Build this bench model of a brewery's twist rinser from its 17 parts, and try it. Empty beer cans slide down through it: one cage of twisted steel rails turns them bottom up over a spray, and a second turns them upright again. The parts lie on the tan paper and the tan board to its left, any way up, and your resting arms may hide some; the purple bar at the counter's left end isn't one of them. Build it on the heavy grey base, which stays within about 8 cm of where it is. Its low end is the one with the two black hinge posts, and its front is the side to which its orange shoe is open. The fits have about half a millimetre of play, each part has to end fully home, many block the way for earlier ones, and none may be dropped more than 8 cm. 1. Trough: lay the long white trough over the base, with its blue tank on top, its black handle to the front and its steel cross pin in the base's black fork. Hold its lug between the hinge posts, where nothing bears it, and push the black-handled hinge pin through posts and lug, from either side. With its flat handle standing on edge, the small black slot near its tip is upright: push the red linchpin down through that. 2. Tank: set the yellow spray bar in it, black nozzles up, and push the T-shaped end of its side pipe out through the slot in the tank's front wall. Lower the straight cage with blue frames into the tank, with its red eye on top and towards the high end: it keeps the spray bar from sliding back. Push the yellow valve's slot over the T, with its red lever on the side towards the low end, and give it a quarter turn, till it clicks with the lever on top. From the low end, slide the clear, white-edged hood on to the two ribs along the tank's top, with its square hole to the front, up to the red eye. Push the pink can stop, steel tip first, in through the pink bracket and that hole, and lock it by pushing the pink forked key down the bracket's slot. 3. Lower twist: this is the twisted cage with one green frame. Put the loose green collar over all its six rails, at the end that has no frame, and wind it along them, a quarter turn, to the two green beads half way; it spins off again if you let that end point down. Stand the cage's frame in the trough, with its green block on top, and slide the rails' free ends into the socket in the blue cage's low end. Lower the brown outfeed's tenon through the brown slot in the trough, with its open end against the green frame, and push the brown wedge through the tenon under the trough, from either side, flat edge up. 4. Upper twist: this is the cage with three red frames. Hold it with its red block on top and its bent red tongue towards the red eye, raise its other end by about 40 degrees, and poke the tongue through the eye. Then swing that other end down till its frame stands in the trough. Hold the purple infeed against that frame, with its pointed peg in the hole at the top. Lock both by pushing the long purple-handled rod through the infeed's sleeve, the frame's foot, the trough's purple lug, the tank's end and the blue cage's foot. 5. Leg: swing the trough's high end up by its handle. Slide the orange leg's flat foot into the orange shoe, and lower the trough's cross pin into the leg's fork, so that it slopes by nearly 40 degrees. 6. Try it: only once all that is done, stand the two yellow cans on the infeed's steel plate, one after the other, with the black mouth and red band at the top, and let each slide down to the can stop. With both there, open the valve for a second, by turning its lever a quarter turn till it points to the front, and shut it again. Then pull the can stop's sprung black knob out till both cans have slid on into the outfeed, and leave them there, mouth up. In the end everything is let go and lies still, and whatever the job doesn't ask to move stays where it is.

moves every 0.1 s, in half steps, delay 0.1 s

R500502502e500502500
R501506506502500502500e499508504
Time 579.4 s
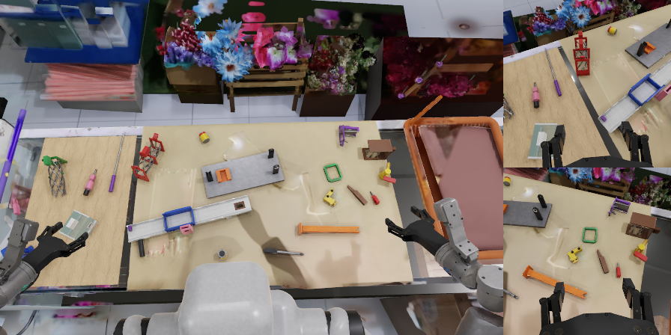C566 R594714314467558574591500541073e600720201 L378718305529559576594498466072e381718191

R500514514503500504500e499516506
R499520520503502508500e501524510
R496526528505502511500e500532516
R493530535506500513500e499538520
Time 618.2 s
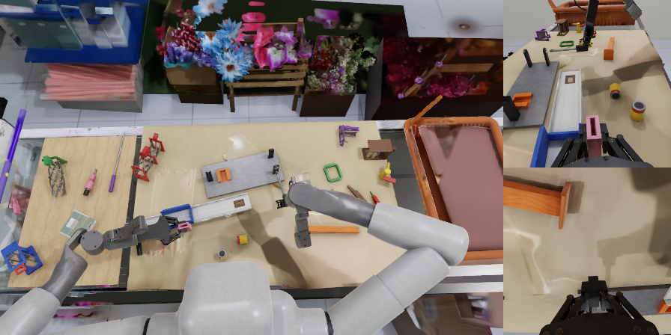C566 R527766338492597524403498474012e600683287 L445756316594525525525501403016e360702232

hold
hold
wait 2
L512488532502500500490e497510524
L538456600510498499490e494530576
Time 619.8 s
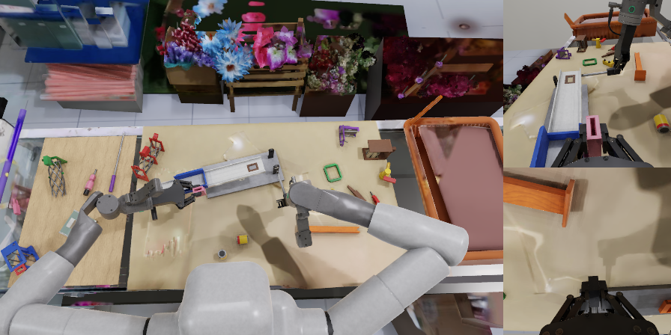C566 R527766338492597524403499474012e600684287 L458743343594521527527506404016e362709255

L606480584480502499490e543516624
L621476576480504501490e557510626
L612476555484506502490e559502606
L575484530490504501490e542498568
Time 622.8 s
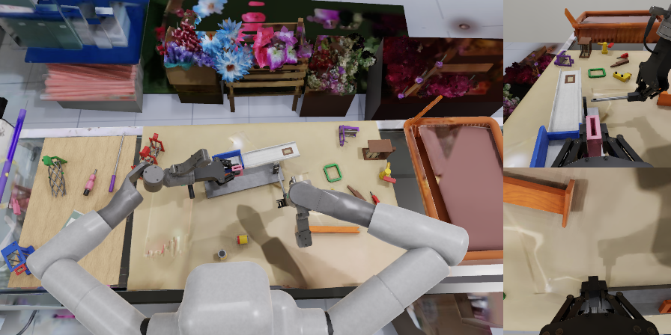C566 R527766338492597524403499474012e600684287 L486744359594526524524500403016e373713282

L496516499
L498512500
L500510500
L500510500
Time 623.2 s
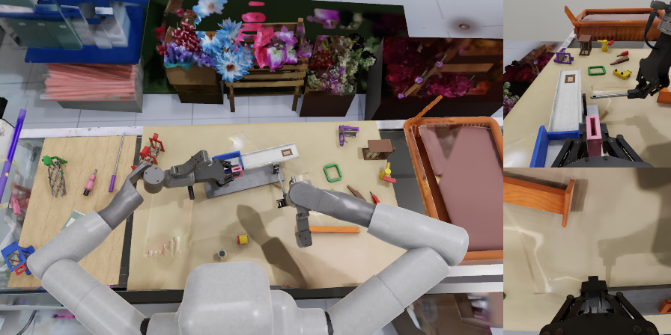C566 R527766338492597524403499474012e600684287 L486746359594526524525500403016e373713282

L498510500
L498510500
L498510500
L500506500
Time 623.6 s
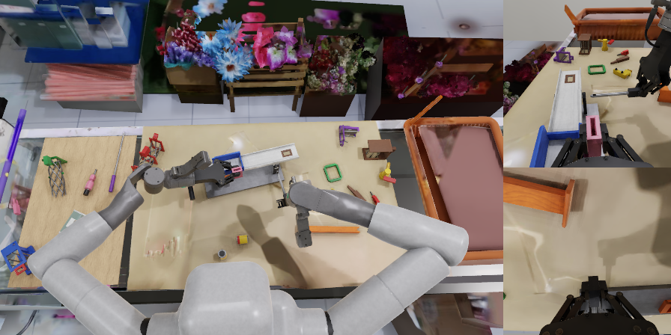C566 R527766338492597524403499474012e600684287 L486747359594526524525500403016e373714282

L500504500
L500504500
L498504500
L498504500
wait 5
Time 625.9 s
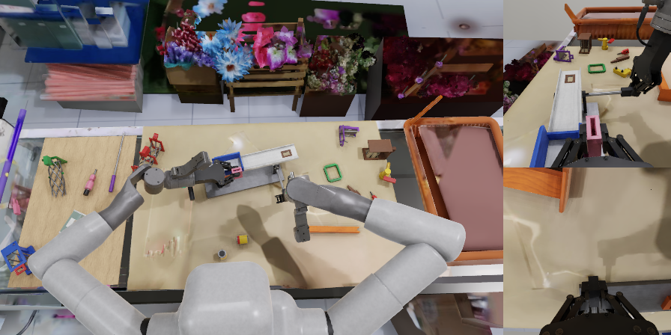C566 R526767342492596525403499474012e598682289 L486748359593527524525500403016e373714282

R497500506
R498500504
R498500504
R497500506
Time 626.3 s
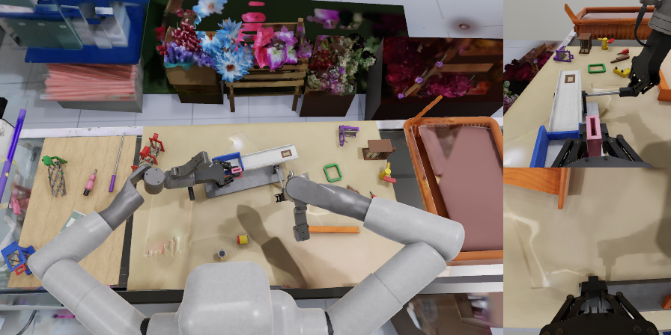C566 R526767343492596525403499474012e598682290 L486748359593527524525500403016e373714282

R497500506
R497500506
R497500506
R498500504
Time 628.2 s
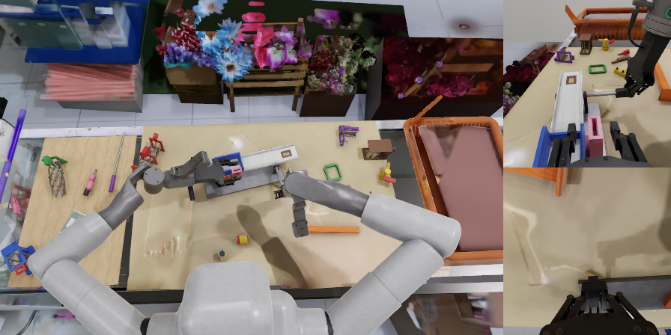C566 R525767346492597525403499474012e596682292 L485747360594526524525501403044e373714282

R494500519 L502502496
R494498519 L502502498
R494498519 L502502498
R494500519
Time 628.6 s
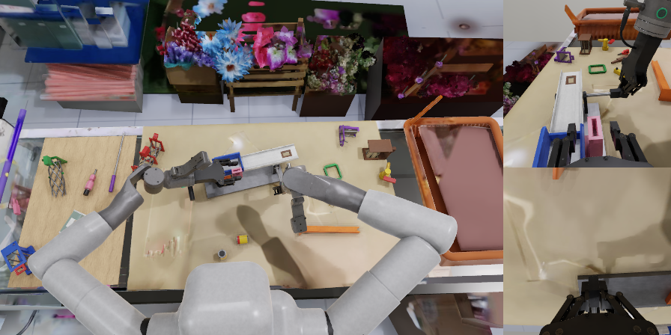C566 R524767349492597525403499474012e594681293 L486747359594526524525501403044e373714282

R494500519
R495500520
R494498519
R494498519
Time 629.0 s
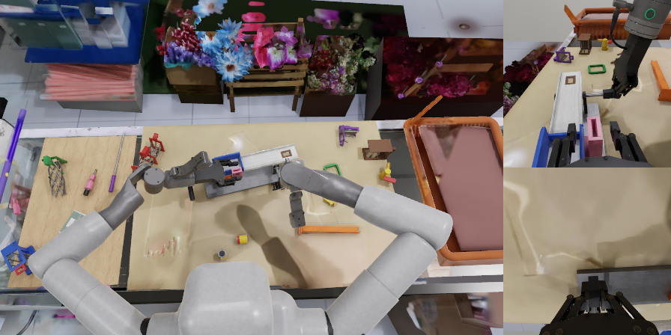C566 R523767353492597525403499474012e592681295 L486747359594526524524501403044e373714282

R496500514
R497500510
R497500510
R497500510
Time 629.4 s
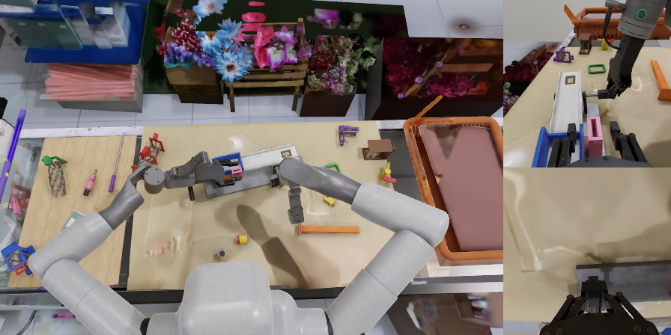C566 R522767356492597525403499474012e590681297 L486747359594526524524501403044e373714282

R497500508
R497500508
R497500508
R497500510
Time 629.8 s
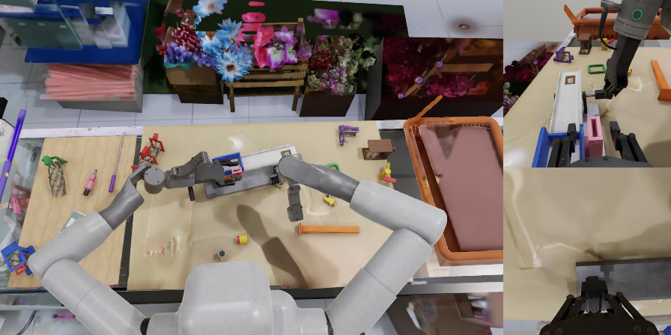C566 R522767357492597525403499474012e589681298 L486747359594526524524501403044e373714282

R497500512500500498490
R497500512502500496490
R497500510
R497500510502500496490
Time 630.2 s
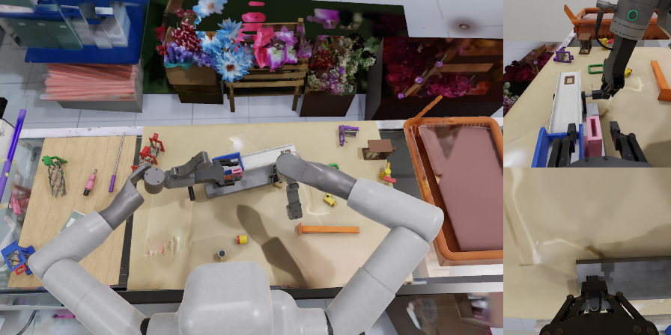C566 R522767359494597525403500474012e588681299 L486747359594526524524501403044e373714282

R497500510
R497500510
R497500510500502498490
R499500510501500496490
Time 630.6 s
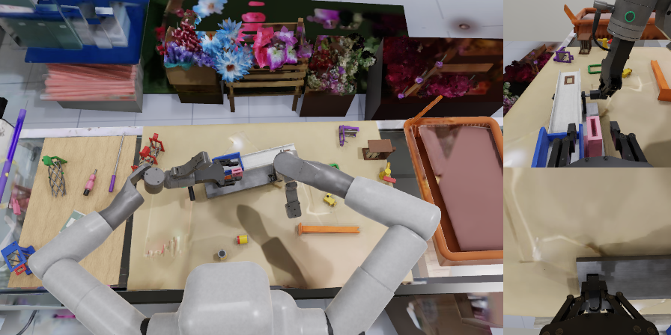C566 R521767360495597526403502474012e586681300 L486748359594526524524501403044e373714282

R499500508
R499500506502500496490
R499500506
R497500506
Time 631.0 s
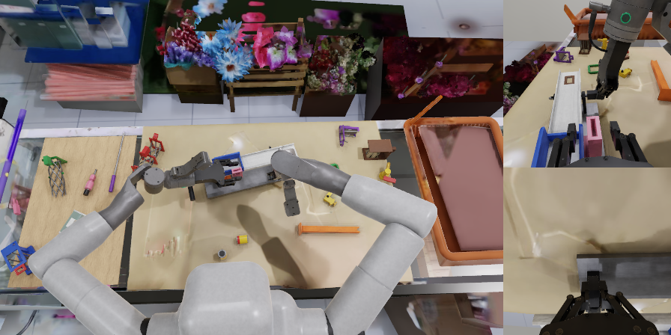C566 R521767362497596526404504474012e585680301 L486748359594526524524501403044e373714282

R497500508
R499500508
R499500504
hold
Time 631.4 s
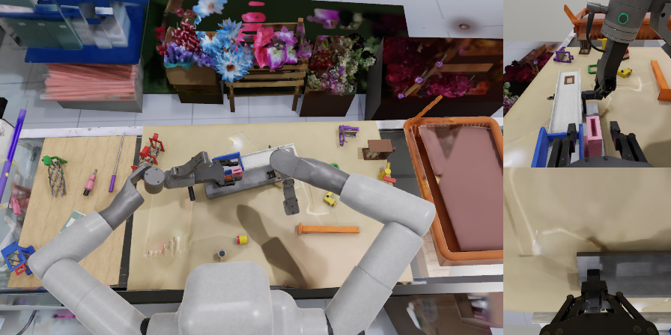C566 R521767363498596527404505474012e584680302 L486748359594526524524501403044e373714282

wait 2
L486484496
L473466493498498500500
L478468499
L494484501
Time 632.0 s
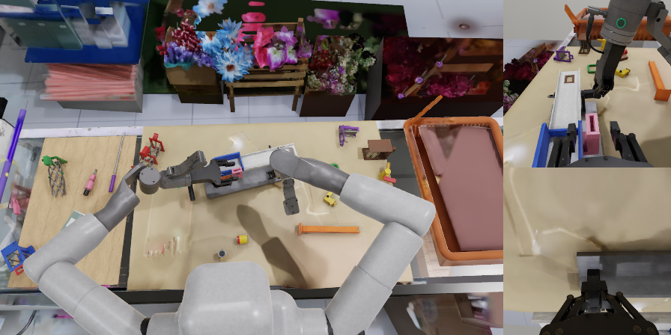C566 R521767363498596527404505474012e584680302 L483745358593527524525499403044e372713280

L500494500
L500494500
L500494500
L500494500
L500494500
L500496502
hold
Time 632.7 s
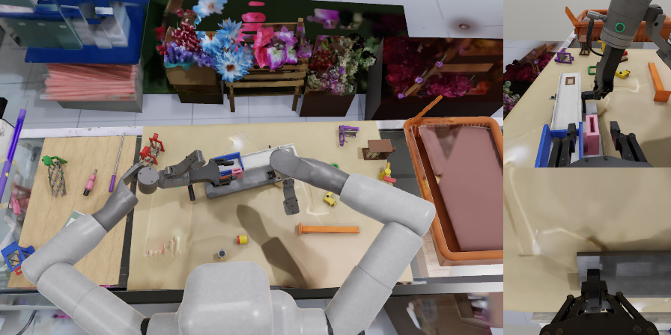C566 R521767363498596527404505474012e584680302 L482744358593526524525500403044e371712280

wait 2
R500500502500500500530
R500500502500500500530
R498500500498500502524
R498500498498500502506
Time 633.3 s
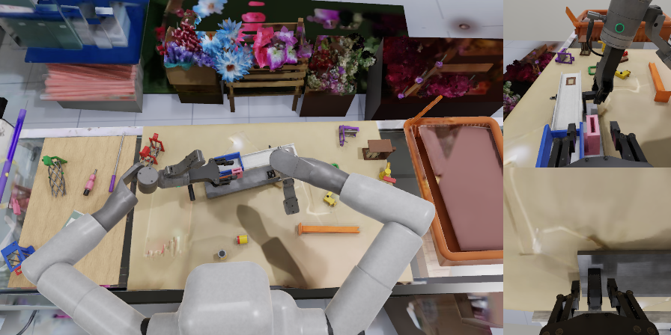C566 R521766363498596527404505474037e584680302 L482743358593526524525500403044e371712280

hold
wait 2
R495474509
R491448525
R487432539
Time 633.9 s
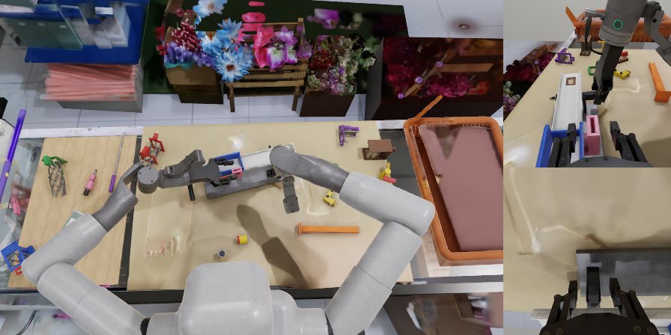C566 R520764364497597525404504474041e583679302 L482743358593526524525500403044e371712280

R487432539
R493458523
R499484510
hold
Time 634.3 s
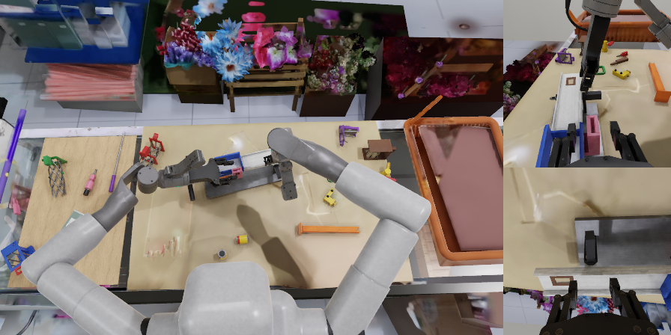C566 R518754370497596526403504474041e579676303 L482743358593526524525500403044e371712280

hold
R501504494498504504500e508504497
R502514482487516521500e529520492
R502522468474530543500e557542479
R509520463466544560500e579560464
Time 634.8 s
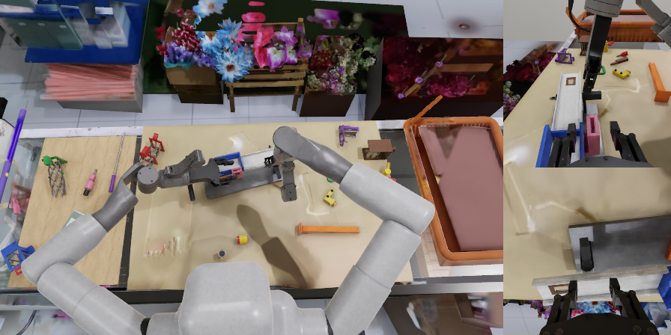C566 R518755367488597520402492482041e583679301 L482743358593526524525500403044e371712280

R520506468463558572500e592570445
R537490480462566576500e594572425
R557474495464570576500e588568410
R580462508467572572500e575560401
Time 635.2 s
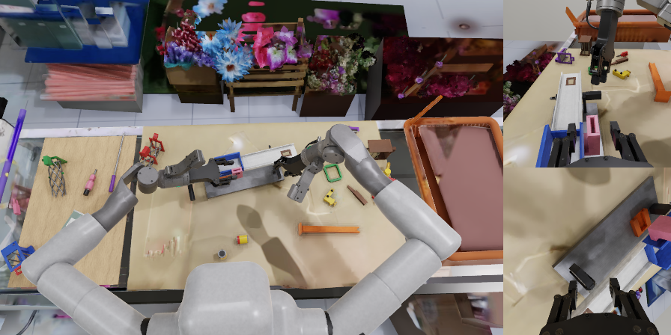C566 R522754361444582510423444530041e600691289 L482743358593526524525500403044e371712280

R601460517474568563500e561546399
R606464520480560550500e546532407
R595472514485546536500e530520425
R561484510493528521500e516510454
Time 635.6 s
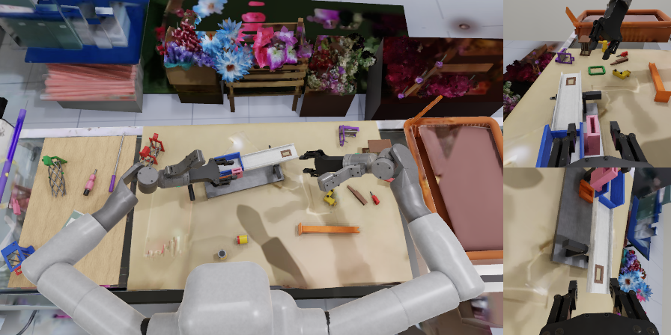C566 R540745364422556528474430566041e612700270 L482743358593526524525500403044e371712280

R528496504497512508500e506504481
R506500501
hold
hold
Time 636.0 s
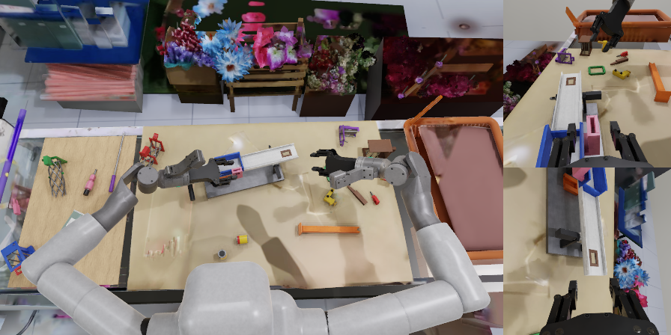C566 R546744365421551534485430569041e614701265 L482743358593526524525500403044e371712280

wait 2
R504502499498504504500e503502494
R515508496490516513500e507506477
R533518492480532528500e512508455
R558530487471548537500e515506433
R587548481463560540500e513500417
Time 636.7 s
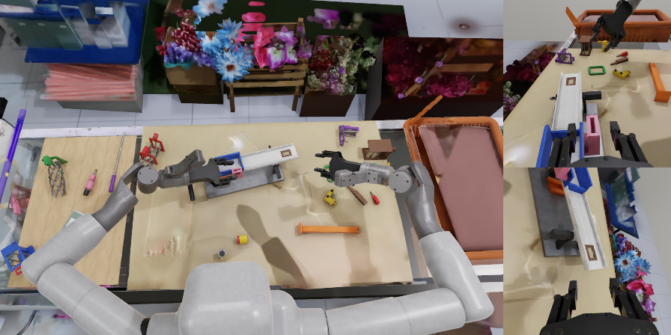C566 R551745365421543544508436577041e615702258 L482743358593526524525500403044e371712280

R612562472459568539500e508488408
R636576461455576535500e502476404
R648588442454578530500e494462406
R649590424455574522500e489452416
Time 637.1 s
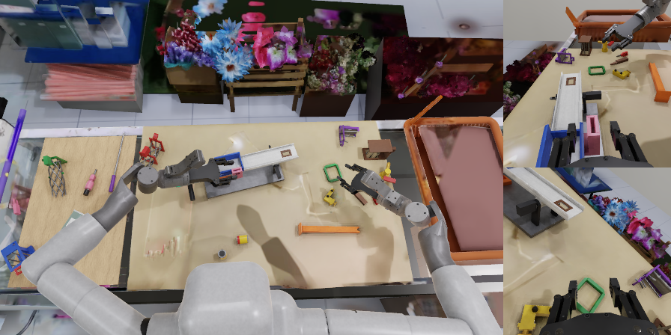C566 R576756360440539570563470571041e617699241 L482743358593526524525500403044e371712280

R638584413456568515500e483446429
R616568412462558511500e481448445
R585552422471542506500e483456462
R549532448482524502500e489472478
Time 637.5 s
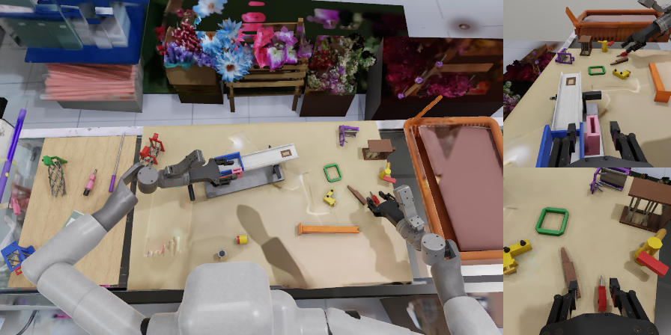C566 R603771344470555578592495538041e614689227 L482743358593526524525500403044e371712280

R517512480492508501500e495488491
R501502496
hold
hold
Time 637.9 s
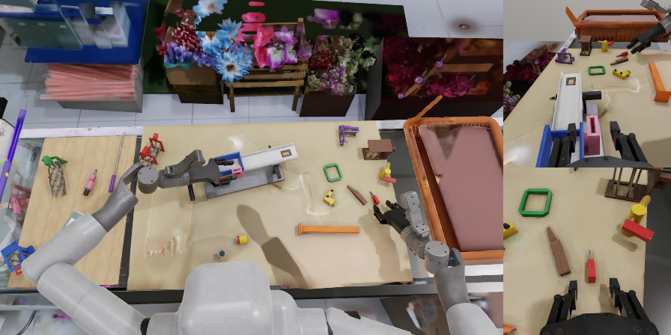C566 R607774339475559577595498532041e613687225 L482743358593526524525500403044e371712280

hold
R498502504502500500477
R495506509502500500476
R495510509500500500485
R497506506
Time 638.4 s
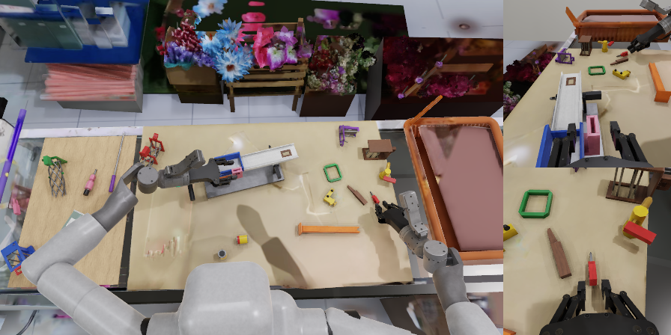C566 R606775340475559577595498532019e613687226 L482743358593526524525500403044e371712280

R499504506
R499506508
R499506508
R499506508
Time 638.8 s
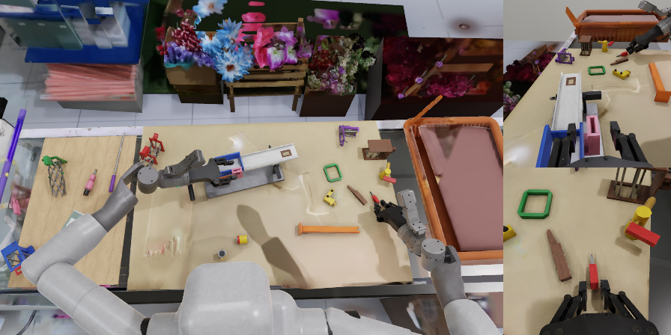C566 R605776342475559577595498532018e613688227 L482743358593526524525500403044e371712280

R499504506
R499504506
R499504506
R499504506
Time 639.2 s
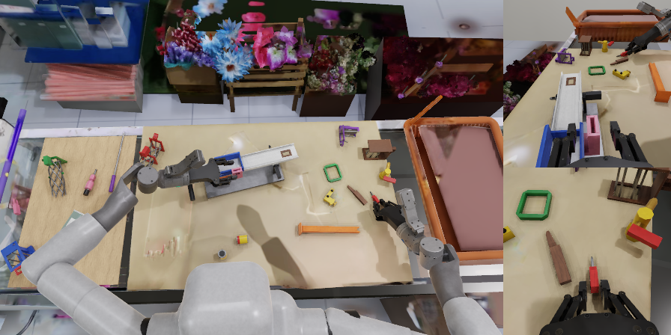C566 R605777343475559577595498532018e614689228 L482743358593526524525500403044e371712280

R499504506
R501504506
R499506506
R499506504
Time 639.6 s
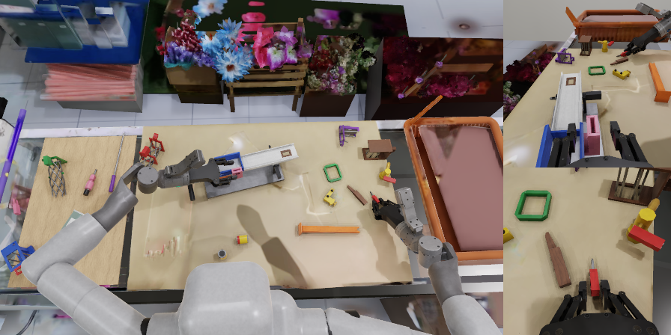C566 R605777344475559577595498532018e614689229 L482743358593526524525500403044e371712280

R499504504
R501504506
R499504506
R499502504
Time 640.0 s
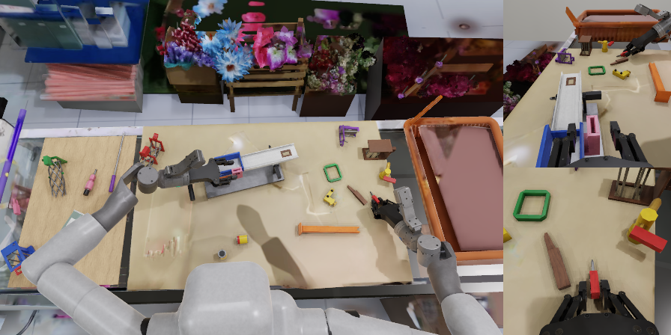C566 R604778345475559577595498532018e615690230 L482743358593526524525500403044e371712280

hold
hold
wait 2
R500500500500500500483
R500500500500500500483
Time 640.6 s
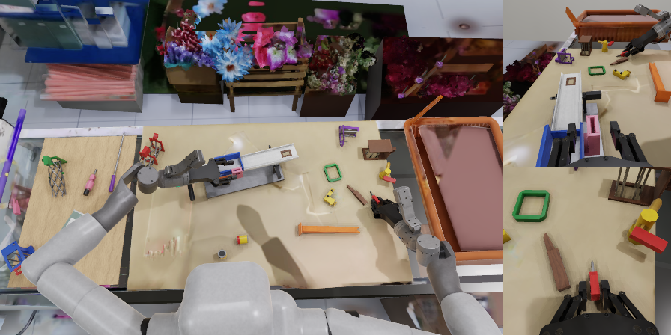C566 R604779345475559577595498532014e615690230 L482743358593526524525500403044e371712280

R500500500500500500491
R500500500500500500491
R500500500500500500491
R500466500
R500430500
R501408504
